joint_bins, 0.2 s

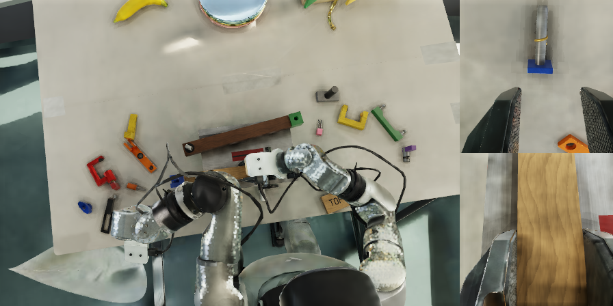R joints -52 -28 39 -15 19 54 52, 244 59 81, -3 77 -64, 100 3 -1, 30. L joints -107 10 122 -37 4 35 72, 161 294 78, 6 1 -100, 19 98 2, 30. Camera 176 101 833, 16 -2 -99, -10 -99 0

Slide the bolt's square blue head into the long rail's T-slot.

128 128 128 128 128 128 128 0 134 153 138 112 124 172 122 98
